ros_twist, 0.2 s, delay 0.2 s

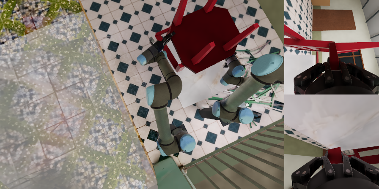R 535 -431 74, 77 -37 -52, 44 90 2, 47. L 755 -11 235, 27 -96 7, -8 5 100, 32. Camera 349 422 1197, 9 -4 -99, -41 -91 0

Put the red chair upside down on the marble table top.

right_twist: {linear: {x: -0.008, y: -0.008, z: -0.033}, angular: {x: 0.00, y: 0.02, z: -0.02}}
right_gripper: {position: 0.006}
left_twist: {linear: {x: -0.001, y: -0.007, z: -0.038}, angular: {x: -0.05, y: 0.00, z: -0.01}}
left_gripper: {position: 0.000}
